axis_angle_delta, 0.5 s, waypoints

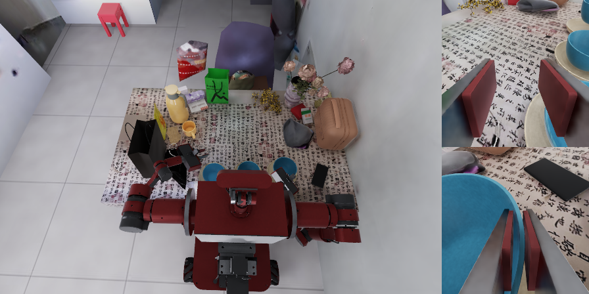R 296 -344 106, 53 -64 -56, -82 -56 -14, 7. L 411 182 164, 48 -76 -44, -84 -53 1, 33. Camera -169 49 1375, 46 3 -89, 3 -100 -2

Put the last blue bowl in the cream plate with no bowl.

right position: 0.1 -0.1 -2.2; rotation: 0.92 0.07 -0.38 0.7; gripper: 0.0
left position: -0.2 -0.2 -0.3; rotation: 0.00 0.91 -0.41 0.5; gripper: 3.4
